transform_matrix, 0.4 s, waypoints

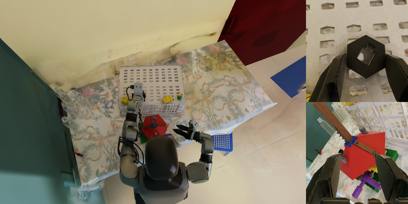R 250 -109 182, 49 84 -22, 62 -52 -59, 40. L 482 93 187, 71 -8 -70, -11 -99 0, 46. Camera -43 47 1163, 43 -3 -90, -6 -100 0
right matrix: 0.614 0.616 0.493 0.250 -0.157 -0.517 0.842 -0.109 0.773 -0.594 -0.221 0.182; gripper: 0.040
left matrix: 0.694 -0.110 0.712 0.482 -0.077 -0.994 -0.079 0.093 0.716 0.000 -0.698 0.187; gripper: 0.046

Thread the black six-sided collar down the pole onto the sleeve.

right matrix: 0.614 0.617 0.493 0.250 -0.156 -0.517 0.842 -0.109 0.774 -0.593 -0.221 0.182
left matrix: 0.673 -0.121 0.730 0.485 -0.083 -0.993 -0.089 0.088 0.735 -0.001 -0.678 0.195; gripper: 0.000
